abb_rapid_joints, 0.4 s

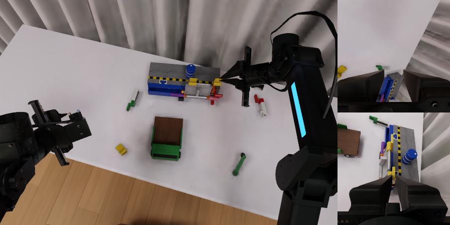R joints 3 150 141 -67 -45 87, 538 -87 168, 12 73 -67, 95 10 28, 4. L joints 14 61 32 -16 7 79, 301 316 200, 70 6 -71, 64 37 67, 32. Camera 149 6 763, 38 7 -92, 20 -98 0
T_ROB_R: MoveAbsJ [3.0,150.5,141.1,-66.8,-44.8,86.6], vmax, fine, tool0;
T_ROB_R: g_MoveTo 4.5;
T_ROB_L: MoveAbsJ [14.4,60.5,32.3,-16.3,6.8,79.1], vmax, fine, tool0;
T_ROB_L: g_MoveTo 32.5;

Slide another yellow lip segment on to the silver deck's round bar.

T_ROB_R: MoveAbsJ [3.1,150.8,140.9,-67.3,-44.4,86.9], vmax, fine, tool0;
T_ROB_R: g_MoveTo 0.0;
T_ROB_L: MoveAbsJ [14.4,60.5,32.3,-16.2,6.7,79.0], vmax, fine, tool0;
T_ROB_L: g_MoveTo 32.8;
